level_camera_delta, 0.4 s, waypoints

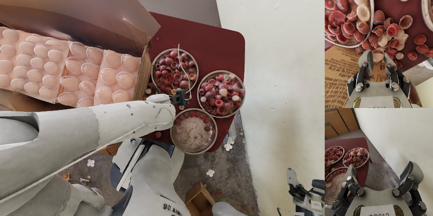R 501 407 -237, 28 29 91, 95 2 -30, 126. L -13 617 10, -1 99 15, 17 15 -97, 28. Camera 704, 0 100 -4, 100 0 0

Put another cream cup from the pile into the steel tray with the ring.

L579504426494556493494
